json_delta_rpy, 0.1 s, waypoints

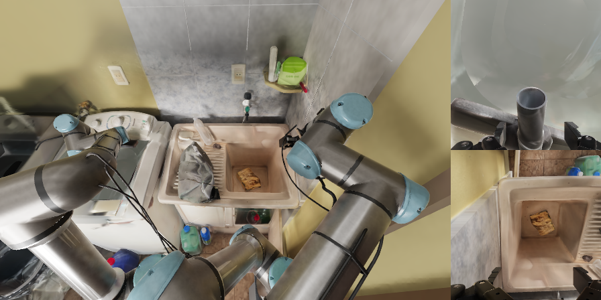R 379 -265 854, 46 3 -89, 0 100 4, 88. L 577 660 631, 42 14 -90, -35 93 -3, 74. Camera -75 -32 1354, 66 4 -75, 4 -100 -2

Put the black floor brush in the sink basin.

{"left": {"position": {"x": 7.0, "y": -0.2, "z": -16.8}, "rotation": {"roll": 0.0, "pitch": 0.0, "yaw": -0.1}, "grip": 0.40}}
